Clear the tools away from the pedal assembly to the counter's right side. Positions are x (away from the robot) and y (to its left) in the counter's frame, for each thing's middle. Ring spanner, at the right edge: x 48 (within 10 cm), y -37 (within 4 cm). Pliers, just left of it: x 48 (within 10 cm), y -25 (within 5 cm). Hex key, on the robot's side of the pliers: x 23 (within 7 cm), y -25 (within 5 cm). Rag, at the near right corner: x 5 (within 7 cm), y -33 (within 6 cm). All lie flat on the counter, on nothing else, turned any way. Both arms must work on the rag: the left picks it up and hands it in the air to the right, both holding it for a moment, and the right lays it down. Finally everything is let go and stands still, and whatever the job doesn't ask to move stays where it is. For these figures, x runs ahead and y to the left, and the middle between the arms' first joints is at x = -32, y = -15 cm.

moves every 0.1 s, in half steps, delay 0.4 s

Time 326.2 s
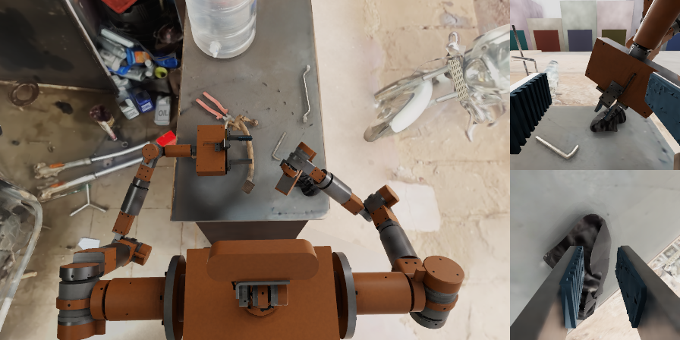C570 R542798357521592533549460577021e592768314 L501759361600499502502500400070e400780289

R497506492499508502500
R499504493500508500500
R499506493500506500500
R499506493499506502500
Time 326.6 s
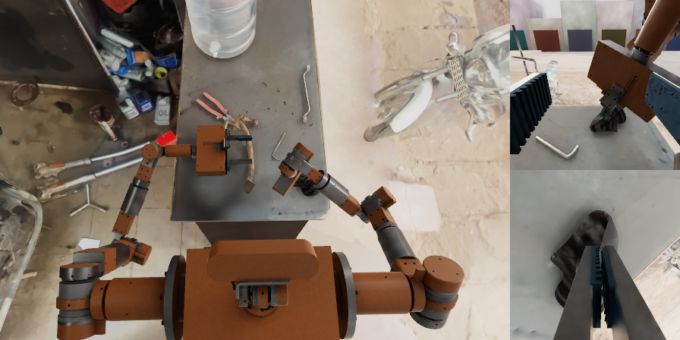C570 R541799355523592531555461574001e590769313 L501759361600499502502500400070e400780289

R498506490497508501500
R498504495
R500506500
R501510503
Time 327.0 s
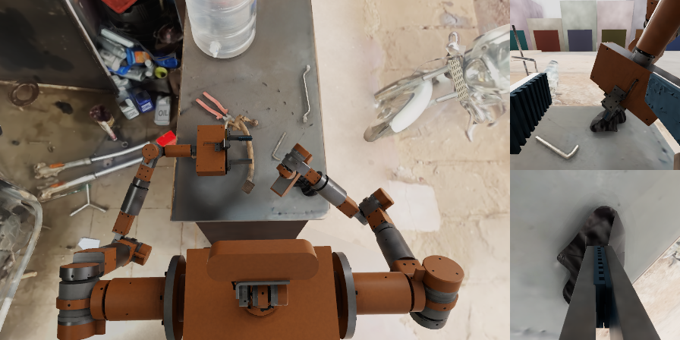C570 R541800354524592529559462571000e588769312 L501759361600499502502500400070e400780289

R502510501
R504508502
R503508503
R503508503
